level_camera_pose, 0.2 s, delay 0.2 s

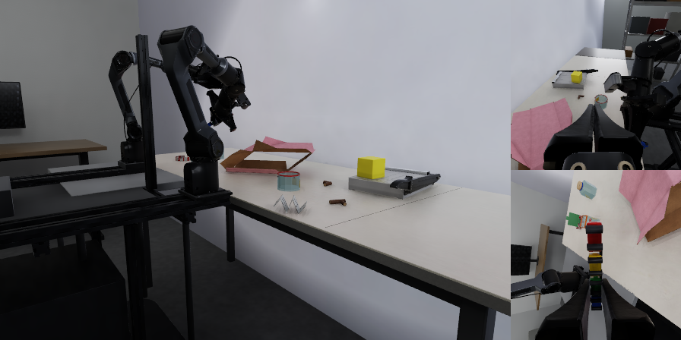R -144 56 1289, -39 53 75, 52 80 -29, 13. L -122 -76 1392, 71 28 -64, -67 2 -74, 0. Camera 271, 0 18 98, 100 1 0
R464514572461553575552580471013 L469481598571528436433502426000

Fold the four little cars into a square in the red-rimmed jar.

R462503576457538581570571504000 L470482598571527435432500427000
